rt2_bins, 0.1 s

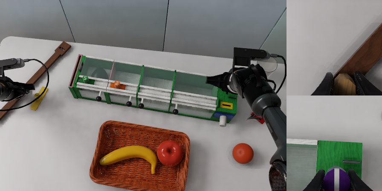R 450 -249 150, 45 -2 -89, 0 -100 3, 22. L 382 450 35, 33 10 -94, 31 -95 1, 18. Camera 20 -35 939, 41 5 -91, 12 -99 0

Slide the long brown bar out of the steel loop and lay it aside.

0 128 128 127 128 128 128 229 128 128 126 128 128 128 244
